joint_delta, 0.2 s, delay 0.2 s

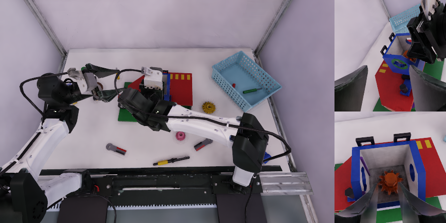R joints 63 106 85 -22 67 39, 333 18 226, 95 -16 -26, -17 -99 1, 29. L joints -2 68 42 36 66 14, 314 144 310, 36 -93 8, -85 -36 -39, 59. Camera -89 -10 837, 47 -2 -88, -2 -100 1

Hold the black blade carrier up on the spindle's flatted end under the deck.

R498500500509506500499 L500500500500500500501
